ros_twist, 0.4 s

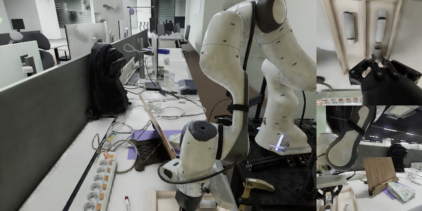R 432 385 22, 9 1 -100, -6 100 0, 29. Camera 488 801 604, 4 -92 -40, -100 -5 0

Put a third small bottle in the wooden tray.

twist: {linear: {x: 0.016, y: 0.002, z: 0.218}, angular: {x: 0.00, y: 0.03, z: 0.00}}
gripper: {position: 0.036}
